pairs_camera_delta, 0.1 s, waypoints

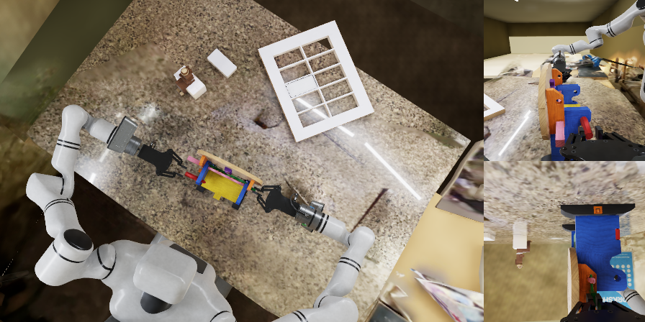R 42 90 1006, -89 -43 17, -44 89 -10, 7. L -186 30 1027, 85 46 26, -45 89 -10, 23. Camera 1163, 1 -11 -99

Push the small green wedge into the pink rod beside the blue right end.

R: position x=+0 y=+1 z=+8 rotation rx=-0.6 ry=+0.5 rz=-0.1 grip=-7 | L: position x=+0 y=-1 z=+1 rotation rx=-0.1 ry=+0.0 rz=-0.1 grip=+1
